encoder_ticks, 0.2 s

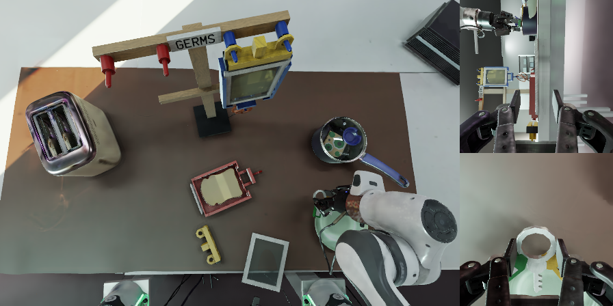R joints -4 -18 11 -151 13 137 -34, 419 -330 84, 4 11 -99, 54 -84 -7, 47. L joints -117 39 -5 -120 80 83 -71, 38 -111 2, 97 -24 1, 1 0 -100, 45. Camera 470 4 763, 15 -2 -99, 0 -100 2
2003,1846,2169,334,2195,3604,1659,47,722,2496,1996,680,2957,2992,1241,45

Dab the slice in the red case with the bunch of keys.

1940,1746,2136,235,2106,3547,1776,7,722,2496,1996,680,2957,2992,1241,44
